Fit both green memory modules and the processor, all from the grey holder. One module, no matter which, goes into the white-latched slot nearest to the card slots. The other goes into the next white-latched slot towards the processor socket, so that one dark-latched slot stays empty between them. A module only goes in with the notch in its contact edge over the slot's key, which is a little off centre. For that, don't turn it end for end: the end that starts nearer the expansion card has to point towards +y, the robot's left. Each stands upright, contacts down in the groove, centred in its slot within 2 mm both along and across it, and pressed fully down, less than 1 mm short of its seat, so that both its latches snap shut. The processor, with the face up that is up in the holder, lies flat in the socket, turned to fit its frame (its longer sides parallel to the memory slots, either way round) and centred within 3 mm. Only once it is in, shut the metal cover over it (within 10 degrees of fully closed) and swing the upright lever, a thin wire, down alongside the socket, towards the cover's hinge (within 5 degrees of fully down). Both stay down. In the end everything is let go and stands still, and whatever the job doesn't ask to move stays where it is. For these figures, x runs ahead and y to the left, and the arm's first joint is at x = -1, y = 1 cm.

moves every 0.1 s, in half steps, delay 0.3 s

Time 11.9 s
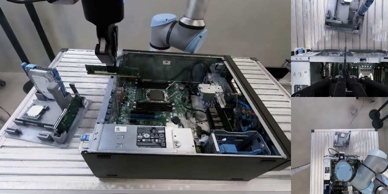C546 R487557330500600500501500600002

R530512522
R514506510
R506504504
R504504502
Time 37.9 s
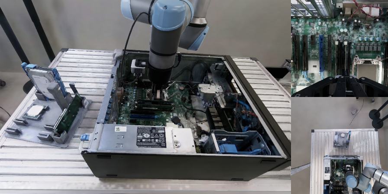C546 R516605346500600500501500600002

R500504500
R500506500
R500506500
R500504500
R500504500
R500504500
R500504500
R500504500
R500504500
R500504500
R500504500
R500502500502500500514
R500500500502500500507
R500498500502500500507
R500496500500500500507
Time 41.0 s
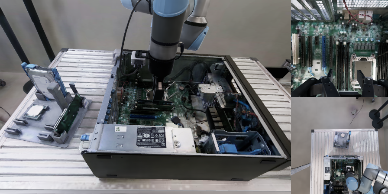C546 R516598346500600501501499600058

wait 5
R494494500500496500500
R480472494500488500500
R458440490500478500500
R436404488500466500500
R418374490500456500500
R410354498500448500500
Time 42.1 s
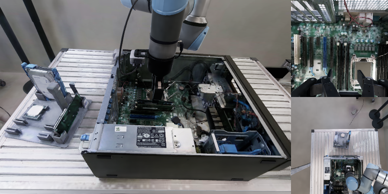C546 R515596346500600500499500600058

R410346506500446500500
R422358514500452500500
R440386516500462500500
R460422512500474500500
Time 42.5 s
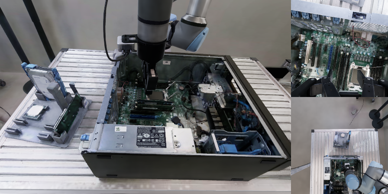C546 R506583344500600500483500598058

R478454508500484500500
R488476506500492500500
R494488502
R498494502
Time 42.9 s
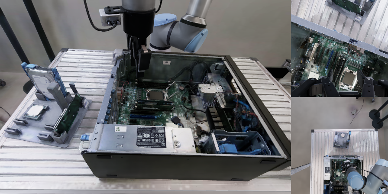C546 R498568346500600500466500594058

hold
hold
hold
hold
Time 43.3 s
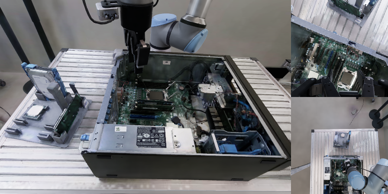C546 R497566346500600500464500593058

R494500498
R478496490500494500500
R454490478500486500500
R424486466500478500500
R394482454500468500500
R362480446500462500500
R334480440500454500500
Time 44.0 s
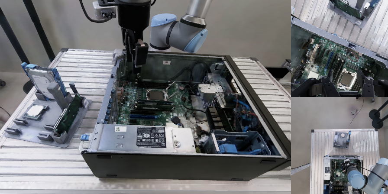C546 R495565345500600500462500592058

R308482441500448500500
R286488445500444500500
R270494453500442500500
R262502463502440500500
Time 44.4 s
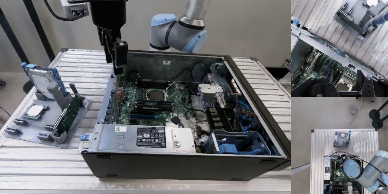C546 R480563339500600500448500585058

R258510475502440500500
R264518487502442500500
R274524497500446500500
R294528505500450500500
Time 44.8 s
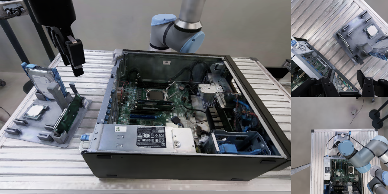C546 R453561332500600500429500571058

R320528510500458500500
R352526514500464500500
R392522514500474500500
R430516510500484500500
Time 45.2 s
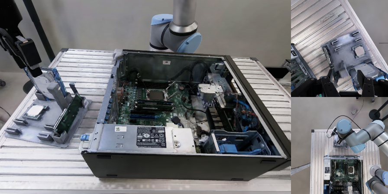C546 R426563331500600500415500552058

R460510506500490500500
R480506504
R490504502
R494504500
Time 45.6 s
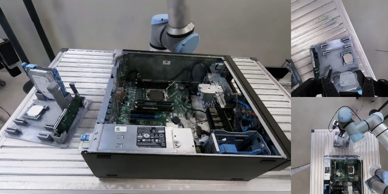C546 R412566333500600500409500542058

R496504500
R498504500
hold
hold
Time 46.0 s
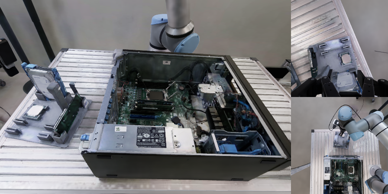C546 R410566333500600500408500540058

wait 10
R494524498500496500500
R484586498500486500500
R476666500500472500500
R474732506500458500500
R482700506500464500500
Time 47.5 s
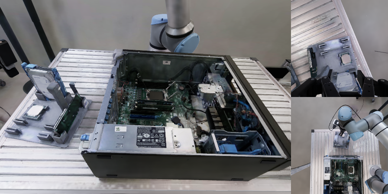C546 R409567333500600500408500539058

R490706514500462500500
R498668514500470500500
R502622512500478500500
R502578508500486500500
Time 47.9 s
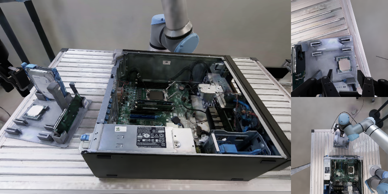C546 R406589333500600500404500527058

R502542506500492500500
R502520502
R500508502
hold
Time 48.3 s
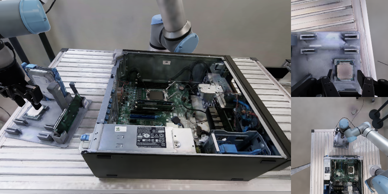C546 R406606335500600500401500517058

hold
hold
R500508500
R498514502500498500500
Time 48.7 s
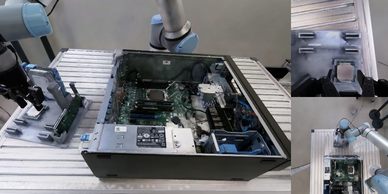C546 R407607335500600500401500515058

R498518502
R498520502
R498520502
R500520500
R500516500
R500516500
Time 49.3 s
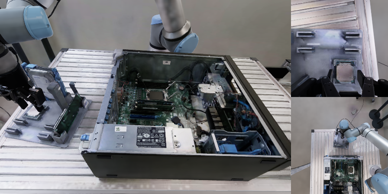C546 R406609335500600500401500515058

R500514500
R500512500
R500510500
R500508500
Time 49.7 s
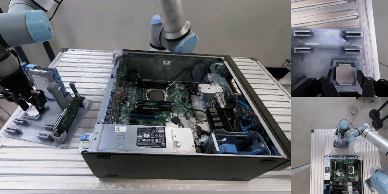C546 R406611335500600500401500514058

R500506500
R500504500
hold
hold
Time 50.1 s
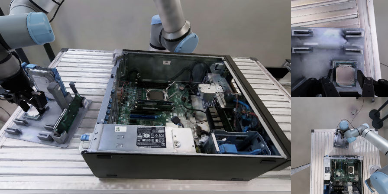C546 R406613335500600500401500514058

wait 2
R500500500500498500460
R500500500500498500460
R500500500500498500460
hold
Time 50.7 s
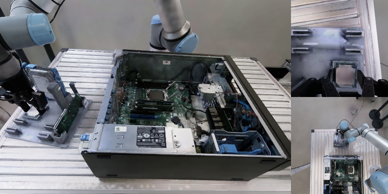C546 R406613335500600500401500514058

R500500500500500500460
R500500500500500500460
R500496500500500500460
R500492500500500500460
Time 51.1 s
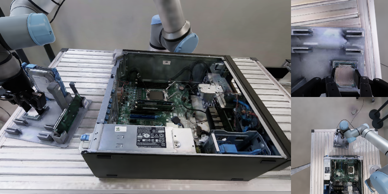C546 R406613335500600500401500514045

R500484500
R500476500
R500476498
R498480498
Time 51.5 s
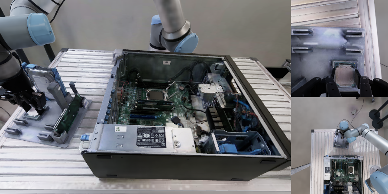C546 R406613335500600500401500514045

R498486498
R498490498
R498492498
R498492498
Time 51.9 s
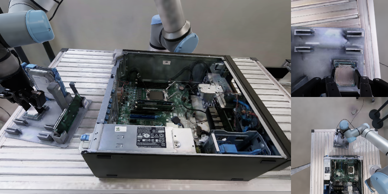C546 R406611335500600500401500513045

R498494498
R498496498
hold
hold
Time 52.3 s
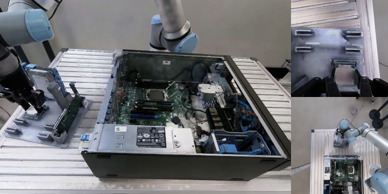C546 R406611335500600500401500513045

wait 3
R500484498500506500490
R498434492500516500490
R498368484500532500490
R504298480500546500490
R516254480500556500490
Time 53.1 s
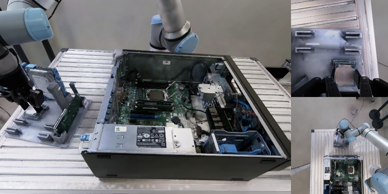C546 R406610335500600500401500514045

R516298486500546500490
R526304492500544500490
R526344498500534500490
R520390500500524500490
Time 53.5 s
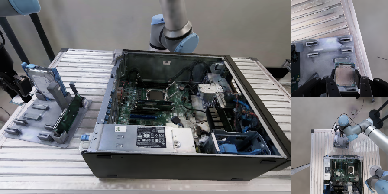C546 R406590333500600500405500530045

R514430500500516500490
R508462500500508500490
R504480500
R502490500
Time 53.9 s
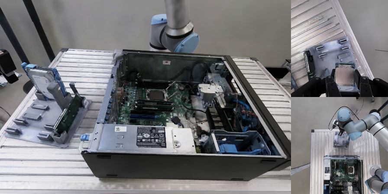C546 R409570332500600500411500545045

R502494500
hold
hold
hold
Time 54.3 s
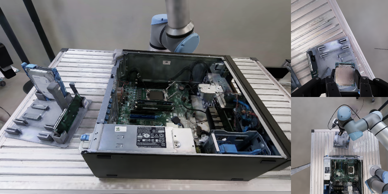C546 R409567332500600500412500547045

hold
R508498500500502500490
R534492500500508500490
R572482500500514500490
R620474504500524498490
R668466510500534498490
R710464521500542498490
R742468535500550500490
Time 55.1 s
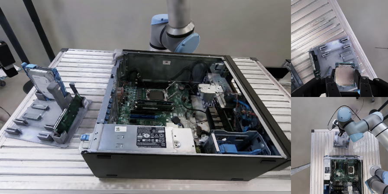C546 R413565332500600500413500549045

R766476551500556500490
R708486543500544500490
R714496555500546500490
R716508567500548500490
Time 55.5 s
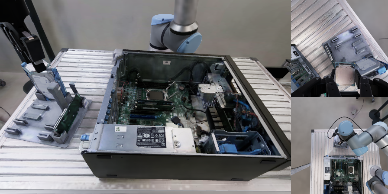C546 R436560334500600500422500563045

R728520583500550500490
R730530595500552500490
R716540599500550498490
R688544593500546498490
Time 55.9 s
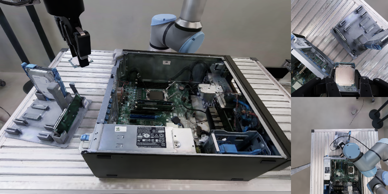C546 R464559340500600500437500577045

R654544582500538498490
R612536562500528498490
R570526542500518500490
R540518524502512500490
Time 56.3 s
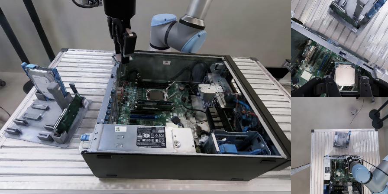C546 R490562351500600500454500589045

R520512514502506500490
R510508506
R504504504
R502504502
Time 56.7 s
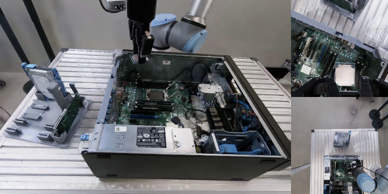C546 R500565357500600500463500593045

hold
hold
hold
hold
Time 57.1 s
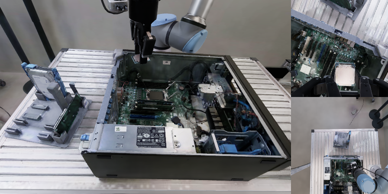C546 R501566358500600500464500593045

hold
R504514498500504500490
R512546492500512500490
R526588488500522500490
R544636486500534500490
R564672492500544500490
R582690502500552500490
R590690516500552500490
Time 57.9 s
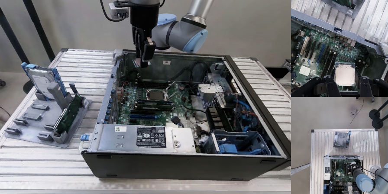C546 R502571357500600500468500595045

R588668526498548500490
R574630528498538500490
R552584522498526500490
R532548516500516500490
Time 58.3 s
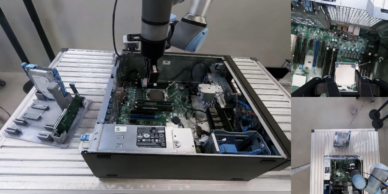C546 R511593357500600501487499599045

R516524508500508500490
R508510504
R502504502
R500502500
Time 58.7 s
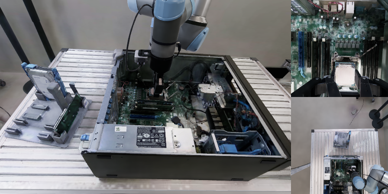C546 R518605360500600500500500600045

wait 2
R500502500
R500504500
R500506500
R500508500
R500508500
R500508500
